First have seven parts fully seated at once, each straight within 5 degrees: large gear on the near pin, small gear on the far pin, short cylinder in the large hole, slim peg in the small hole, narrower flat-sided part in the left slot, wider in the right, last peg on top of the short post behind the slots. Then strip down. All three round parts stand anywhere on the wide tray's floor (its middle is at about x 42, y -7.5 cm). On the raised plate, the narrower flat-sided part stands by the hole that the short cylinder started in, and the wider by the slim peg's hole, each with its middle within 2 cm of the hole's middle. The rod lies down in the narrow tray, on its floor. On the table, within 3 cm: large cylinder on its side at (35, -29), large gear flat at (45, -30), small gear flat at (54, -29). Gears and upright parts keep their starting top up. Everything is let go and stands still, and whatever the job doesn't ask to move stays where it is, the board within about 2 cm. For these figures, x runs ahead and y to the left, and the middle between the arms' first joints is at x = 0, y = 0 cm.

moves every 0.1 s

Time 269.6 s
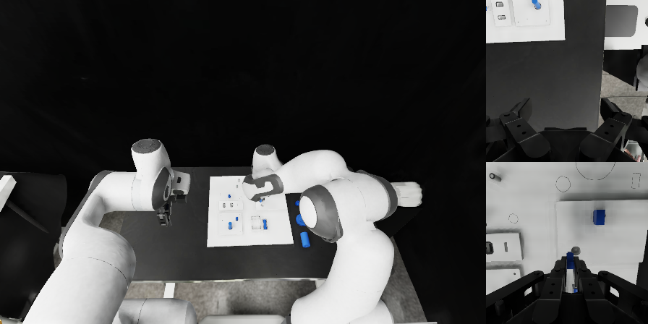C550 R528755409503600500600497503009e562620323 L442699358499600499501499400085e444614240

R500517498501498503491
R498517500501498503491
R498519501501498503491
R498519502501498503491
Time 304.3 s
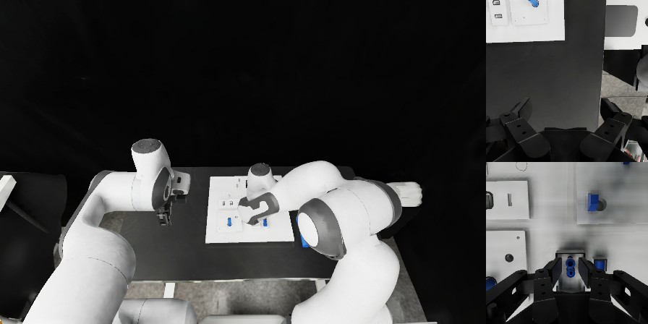C550 R521757390501600502600499503026e558615314 L442699358499600499501499400085e444614240

R469464489499498501517
R462480485
R457494483497500501500
R460502484497501501500
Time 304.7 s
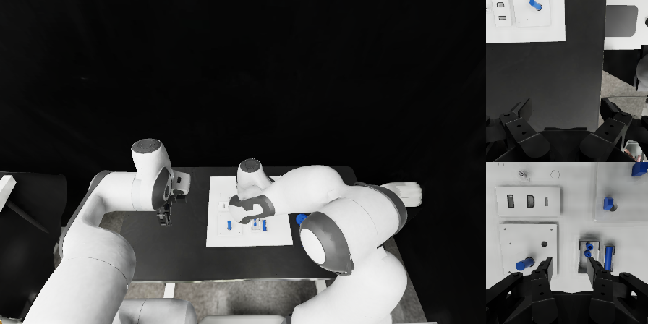C550 R510747387501600504600499505043e557612306 L442699358499600499501499400085e444614240

R456504484496501501500
R454506486496501501500
R459507489496500500500
R463512491496500500500
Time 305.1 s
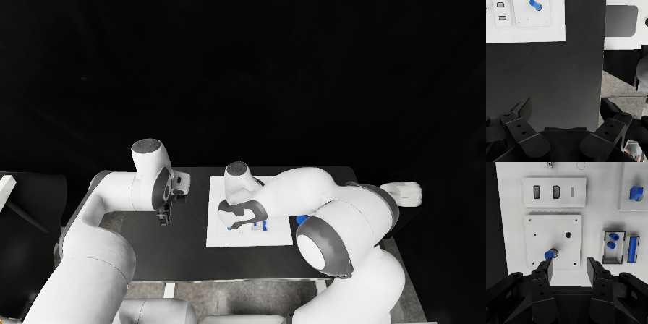C550 R498746383500600504600500504043e554613306 L442699358499600499501499400085e444614240

R467517493496500500500
R478521496496500500500
R486523498497500500500
R492524500
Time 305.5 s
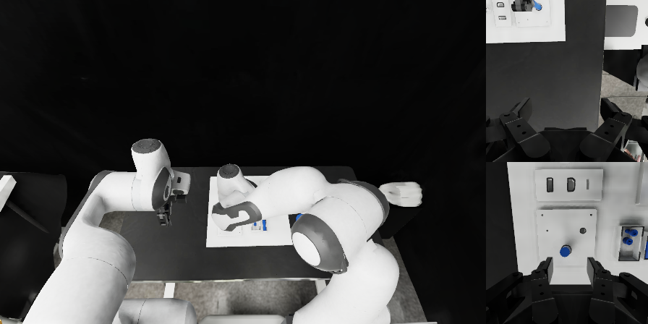C550 R493749381500600502600500504043e552614309 L442699358499600499501499400085e444614240

R495524501
R495523501
R496523502
R496523501
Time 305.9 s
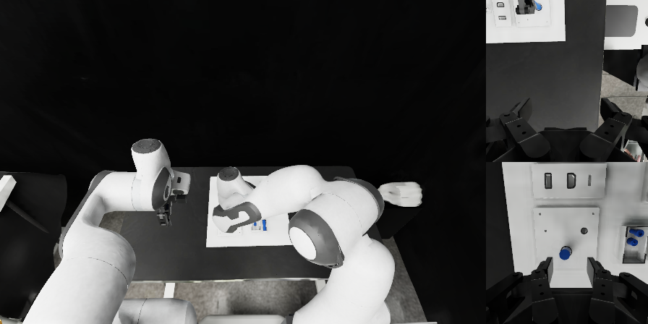C550 R493753381501600501600499503043e551616312 L442699358499600499501499400085e444614240

R496522501
R496519501
R496518500
R496518499
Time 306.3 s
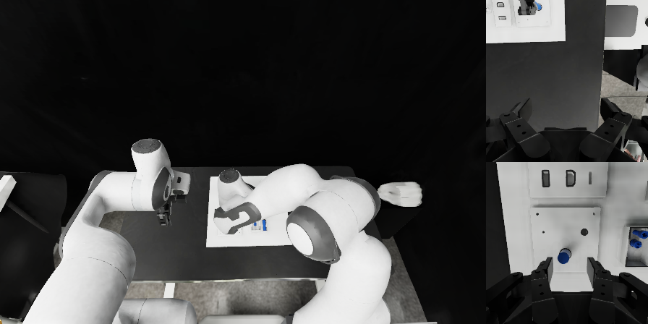C550 R493756381500600501600500503043e551617314 L442699358499600499501499400085e444614240

R495517499
R496517499
R497518498
R497516499
